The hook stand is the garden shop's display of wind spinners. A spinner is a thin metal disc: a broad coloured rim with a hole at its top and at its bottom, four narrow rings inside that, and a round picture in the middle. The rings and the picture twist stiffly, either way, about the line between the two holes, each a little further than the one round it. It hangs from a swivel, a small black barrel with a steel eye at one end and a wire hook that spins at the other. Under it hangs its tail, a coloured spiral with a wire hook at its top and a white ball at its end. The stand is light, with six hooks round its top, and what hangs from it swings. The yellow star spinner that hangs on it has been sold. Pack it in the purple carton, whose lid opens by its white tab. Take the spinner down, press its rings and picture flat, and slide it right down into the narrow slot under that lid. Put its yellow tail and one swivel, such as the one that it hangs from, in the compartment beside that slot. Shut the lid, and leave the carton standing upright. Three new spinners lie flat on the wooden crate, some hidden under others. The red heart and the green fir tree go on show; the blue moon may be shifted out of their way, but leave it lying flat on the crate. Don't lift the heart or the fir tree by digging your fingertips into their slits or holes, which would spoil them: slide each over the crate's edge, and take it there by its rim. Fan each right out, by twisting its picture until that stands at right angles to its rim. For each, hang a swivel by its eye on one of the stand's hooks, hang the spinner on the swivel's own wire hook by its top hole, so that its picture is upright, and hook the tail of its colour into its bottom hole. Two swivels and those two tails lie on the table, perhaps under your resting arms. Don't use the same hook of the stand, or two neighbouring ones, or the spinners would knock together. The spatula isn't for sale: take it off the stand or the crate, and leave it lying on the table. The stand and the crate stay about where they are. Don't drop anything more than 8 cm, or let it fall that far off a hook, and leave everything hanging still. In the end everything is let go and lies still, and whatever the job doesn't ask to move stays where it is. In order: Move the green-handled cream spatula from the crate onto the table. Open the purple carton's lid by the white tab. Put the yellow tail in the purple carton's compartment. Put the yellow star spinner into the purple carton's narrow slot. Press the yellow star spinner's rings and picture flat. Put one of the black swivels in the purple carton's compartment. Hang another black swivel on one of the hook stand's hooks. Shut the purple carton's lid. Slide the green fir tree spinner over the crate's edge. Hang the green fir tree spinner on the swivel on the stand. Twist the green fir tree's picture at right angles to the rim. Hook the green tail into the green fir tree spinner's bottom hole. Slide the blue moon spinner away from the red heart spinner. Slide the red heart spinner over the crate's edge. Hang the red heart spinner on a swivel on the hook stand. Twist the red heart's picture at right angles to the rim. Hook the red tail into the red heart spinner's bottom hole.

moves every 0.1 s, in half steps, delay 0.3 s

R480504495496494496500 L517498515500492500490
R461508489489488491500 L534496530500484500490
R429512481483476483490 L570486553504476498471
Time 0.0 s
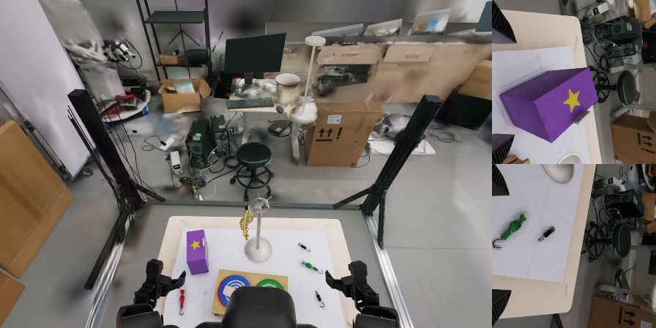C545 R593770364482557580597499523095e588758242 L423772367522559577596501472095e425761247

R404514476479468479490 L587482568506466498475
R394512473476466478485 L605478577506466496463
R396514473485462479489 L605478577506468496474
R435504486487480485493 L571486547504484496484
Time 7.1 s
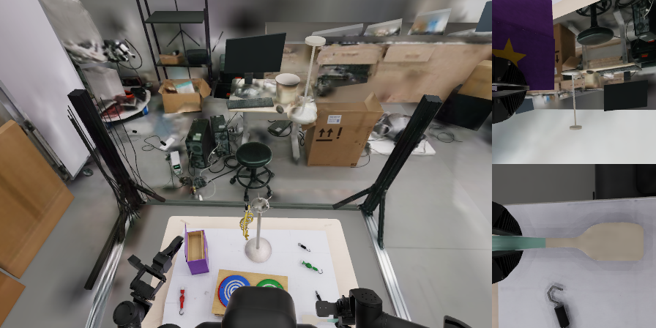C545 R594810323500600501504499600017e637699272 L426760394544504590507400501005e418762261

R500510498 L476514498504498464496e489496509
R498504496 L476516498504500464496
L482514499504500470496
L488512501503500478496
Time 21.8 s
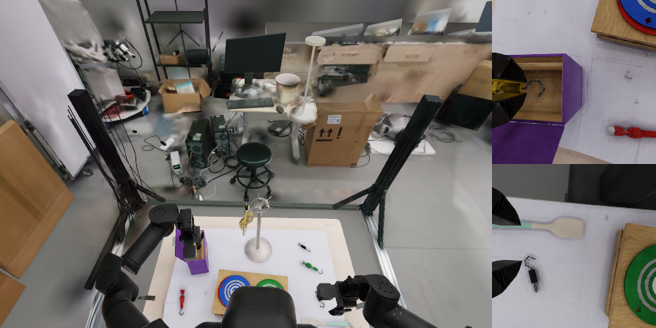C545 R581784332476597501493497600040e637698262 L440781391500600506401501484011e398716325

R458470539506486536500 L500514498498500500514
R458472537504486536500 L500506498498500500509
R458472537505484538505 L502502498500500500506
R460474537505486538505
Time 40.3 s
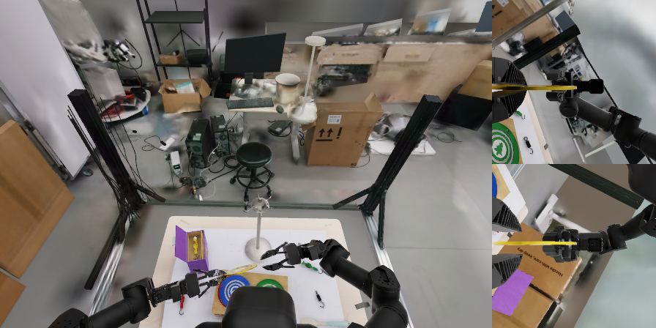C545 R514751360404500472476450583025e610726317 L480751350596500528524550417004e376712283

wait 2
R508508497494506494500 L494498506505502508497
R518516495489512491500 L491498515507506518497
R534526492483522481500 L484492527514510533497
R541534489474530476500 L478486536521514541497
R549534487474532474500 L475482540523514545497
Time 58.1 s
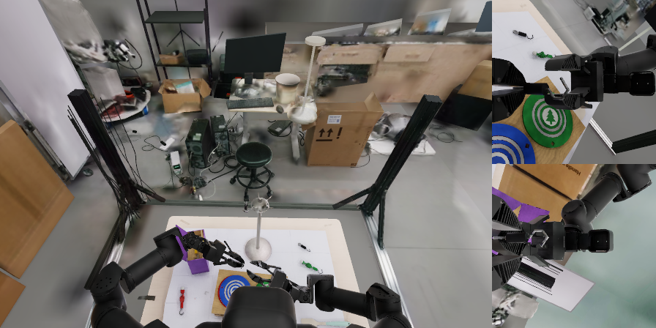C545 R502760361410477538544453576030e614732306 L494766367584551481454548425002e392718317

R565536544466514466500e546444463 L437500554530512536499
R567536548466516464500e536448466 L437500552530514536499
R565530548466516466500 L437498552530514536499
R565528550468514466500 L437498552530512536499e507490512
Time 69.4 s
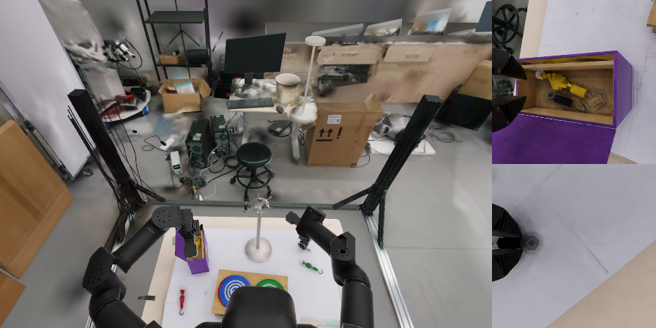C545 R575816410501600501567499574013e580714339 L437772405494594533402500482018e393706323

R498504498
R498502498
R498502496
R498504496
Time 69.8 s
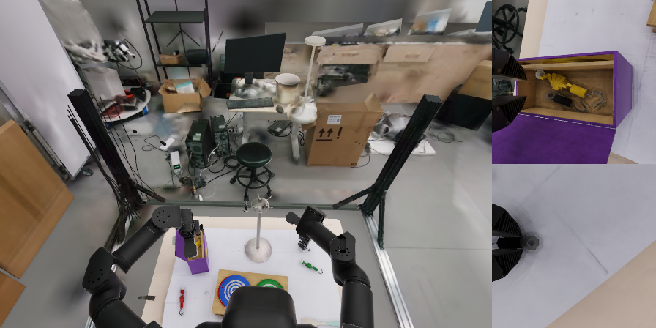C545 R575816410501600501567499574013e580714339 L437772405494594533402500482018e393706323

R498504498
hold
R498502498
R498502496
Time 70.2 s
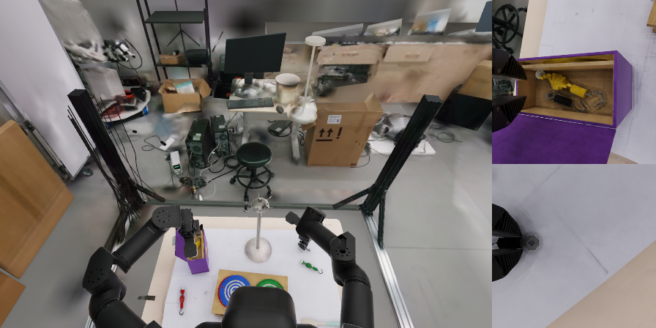C545 R575816410501600501567499575013e580714339 L437772405494594533402500482018e393706323

R498504496
R498504498
R498502498
R498502496
R498504496
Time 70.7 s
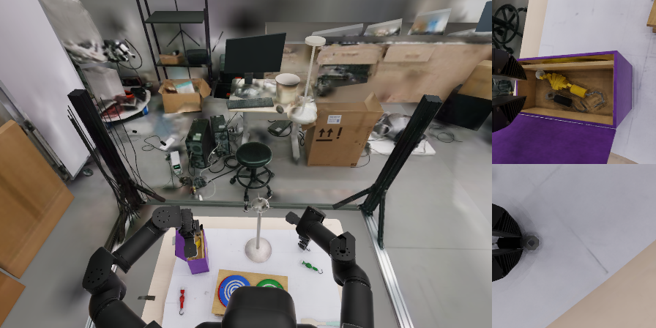C545 R575816410501600501567499574013e580714339 L437772405494594533402500482018e393706323

R498504498
hold
R498502498
R498502496
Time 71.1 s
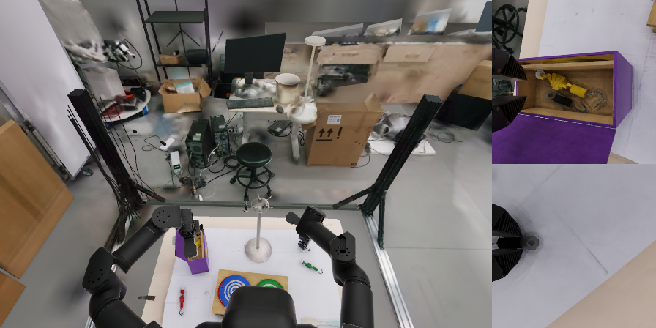C545 R575816410501600501567499575013e580714339 L437772405494594533402500482018e393706323

R498504496
R498504498
R498502498
R498502496
R498504496
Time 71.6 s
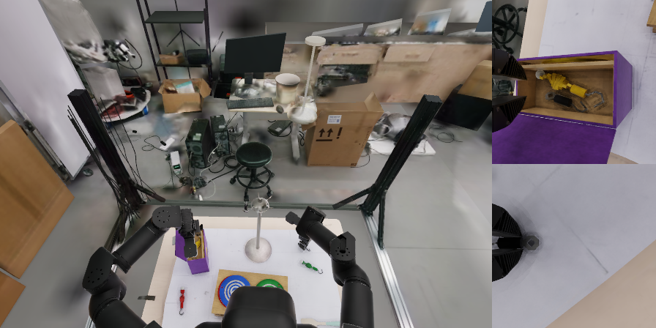C545 R575816410501600501567499574013e580714339 L437772405494594533402500482018e393706323

R498504498
hold
R498502498
R498502496
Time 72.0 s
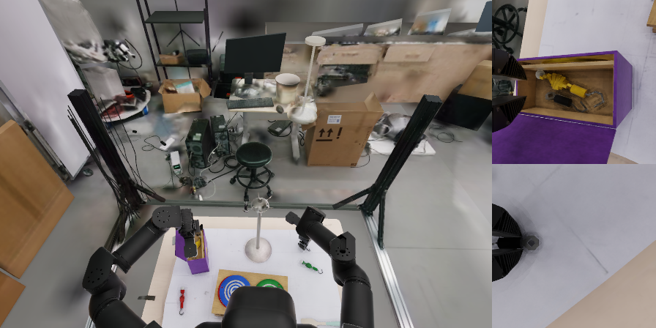C545 R575816410501600501567499575013e580714339 L437772405494594533402500482018e393706323

R498504496
R498504498
R498502498
R498502496
R498504496
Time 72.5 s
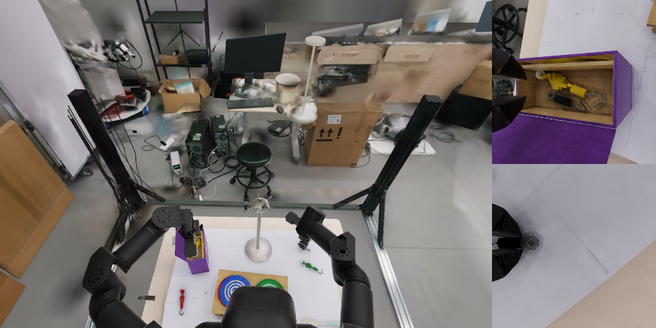C545 R575816410501600501567499574013e580714339 L437772405494594533402500482018e393706323

R498504498
R498502498
R498502498
R498504496
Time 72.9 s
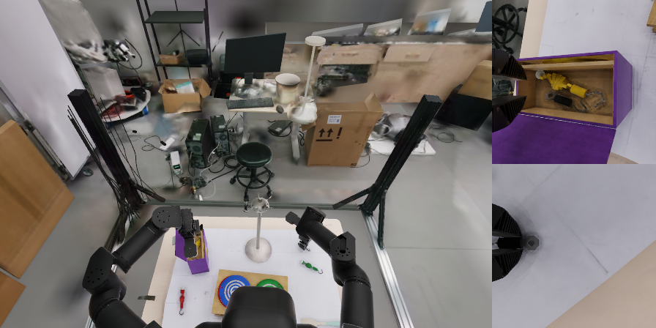C545 R575816410501600501567499575013e580714339 L437772405494594533402500482018e393706323

R498504496
R498502498
R498502498
R498492496 L500476500
R498480498 L500452500
R502454502 L496420496
R502436504 L489404491
R500446506 L466420470500500498490
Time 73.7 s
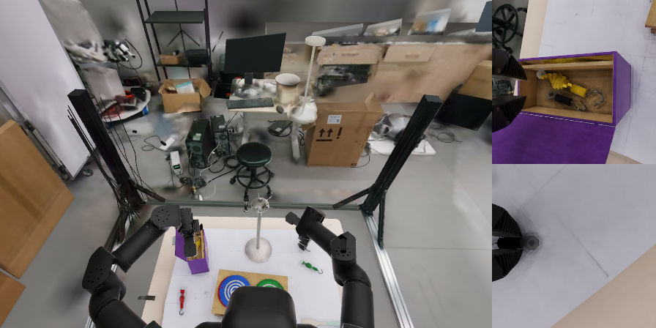C545 R574816409500600500567500575013e581714339 L437770405494594533402500483018e392705323

R496462506 L445448450496500498490
R500480502 L425478431494498500484
R502490504 L425490423494500498489
L427512423492500499500
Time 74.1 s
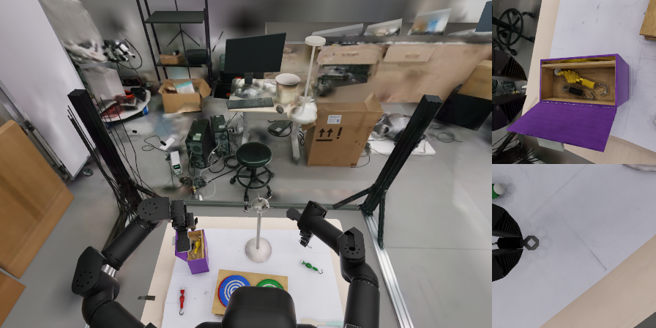C545 R574806409501600500567499575013e586708339 L433754400495595532402501483014e389699319

L431526430494500500500
L457552451
L476570472496500500500
L503566484
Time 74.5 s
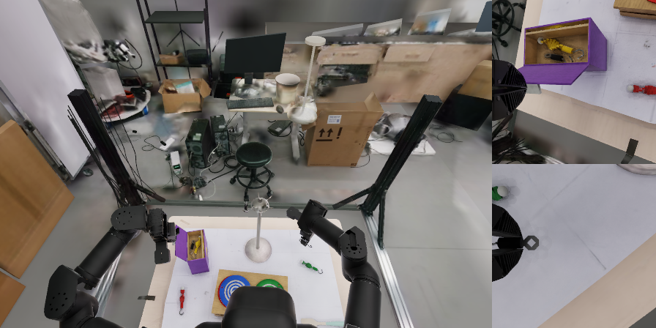C545 R574805409500600500566499575013e587707339 L418753386496596528402501482000e380697306

L516552493
L536526502
L548506503
L552498505e512520523
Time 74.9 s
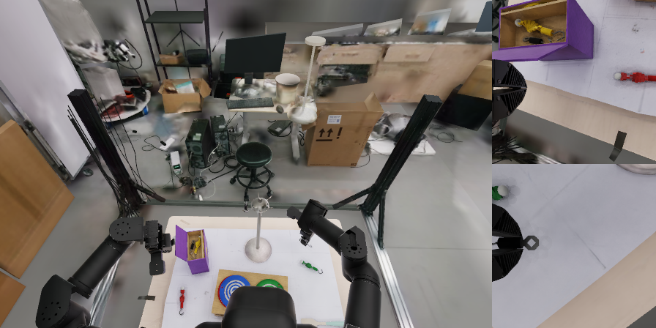C545 R575804409500600500567499575013e587707339 L414764381496596526402500482000e378698300

L553498507e514522525
L557504506
L554508504
L552514505
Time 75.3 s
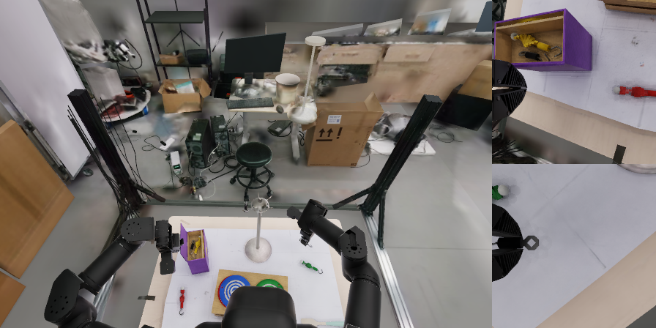C545 R575804409500600501567499575013e587707339 L423765383495596526402500482000e380701304

L550518505
L546526503
L544532503
L538540501
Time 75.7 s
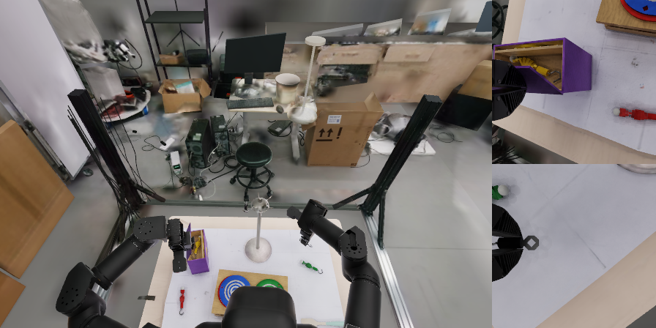C545 R575804409501600501567499575013e587707339 L434766385496596526402501482000e383704310

L534544500
L524540498
L516532497
L506518498
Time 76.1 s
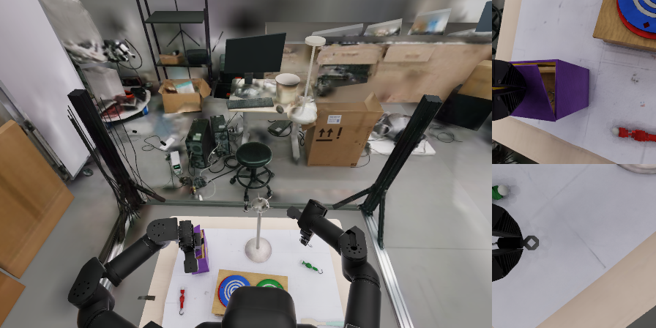C545 R575804409500600501567499575013e587707339 L442772386496596526402500482000e386708314

L502510496
L498504498
L498504498
L498504498
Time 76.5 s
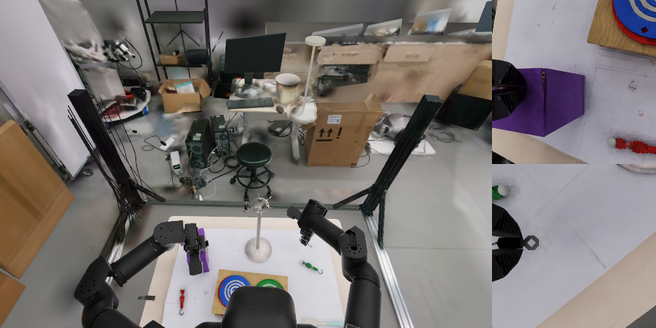C545 R575804409501600501567499575013e587707339 L445777386496597526402500483000e388710316

L500504498
L500504498
L498504498
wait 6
L500506500
L500510500
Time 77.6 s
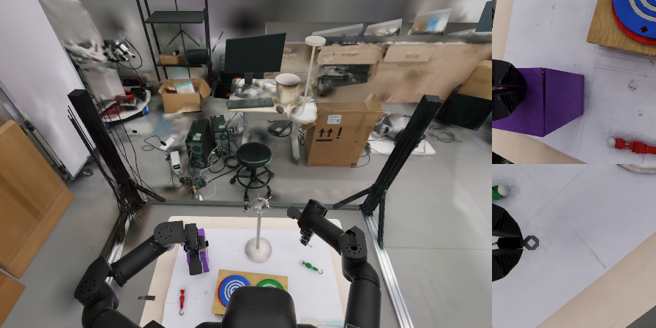C545 R575804409501600501567499575013e587707339 L445777386496597526402500483000e388710316

L500510500
L502510500
L500500500
L500500500
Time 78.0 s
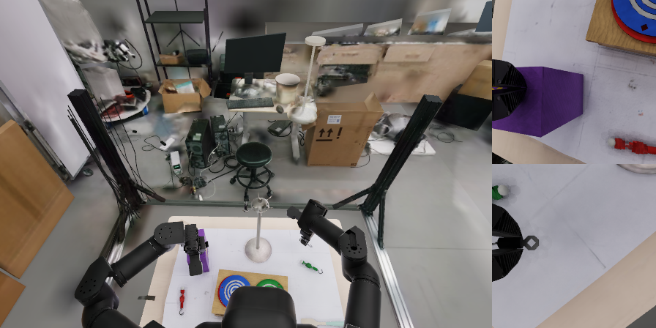C545 R575804409501600501567499575013e587707339 L445778386496597526402500483000e388710316

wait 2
L500484500
L500468500
L502454504
L502446504
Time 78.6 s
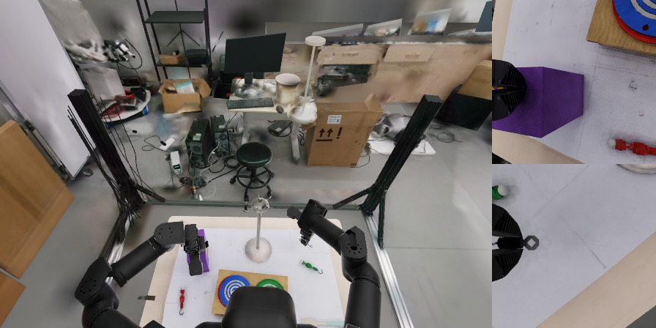C545 R575804409501600501567499575013e587707339 L445778386496597525402500482000e388710316

L502464504
L502486504
hold
hold
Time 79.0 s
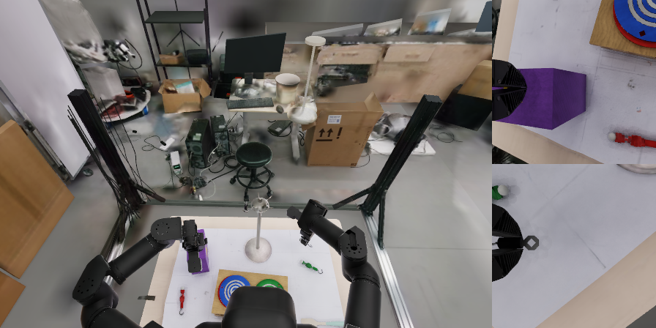C545 R575804409501600501567499575013e587707339 L445771386496597525402500482000e388708316

hold
L502496500
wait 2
R492482499503496508490 L512492497497492492500
R484462497505492514490 L524486496493486486500
R476428496510488523490 L538478495489476479500
R462404495514484531490 L552474497484466471500
R460394495516484533490 L556470494484464469500
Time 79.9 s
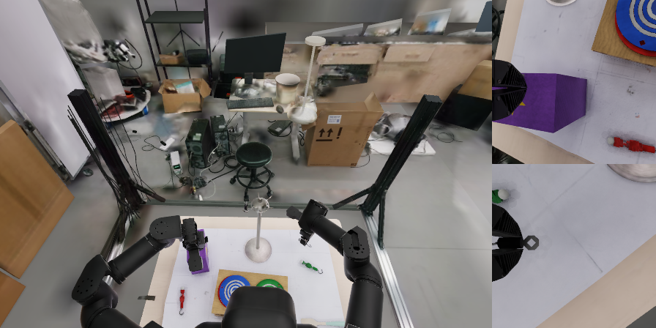C545 R573802409497600501565501576013e590705338 L447769386498597524402503479000e388708316

R457394493514484535490 L558470492484464467500
R459396491514482535490 L560472494484464467500
R463396492516484533490e553494454 L558472494484466469500
R461396493514484533490e545502459 L560470492484466469500
